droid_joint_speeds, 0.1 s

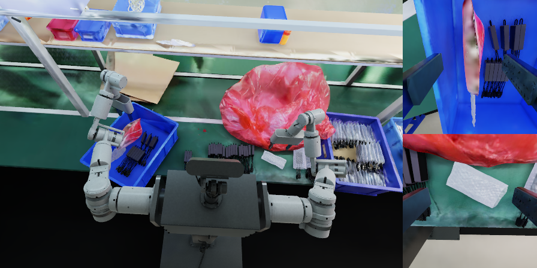R joints -48 58 79 -101 45 131 21, 424 -414 154, 5 2 -100, 1 -100 -2, 94. L joints -153 -71 119 -70 -41 121 3, 527 495 240, -1 0 -100, -42 -91 1, 68. Camera -175 39 1275, 51 1 -86, 5 -100 2

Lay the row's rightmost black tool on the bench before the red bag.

[0.01, 0.04, -0.17, -0.03, 0.09, -0.08, -0.35, 0.08, 0.00, 0.00, 0.00, 0.00, 0.00, 0.00, 0.00, 0.28]
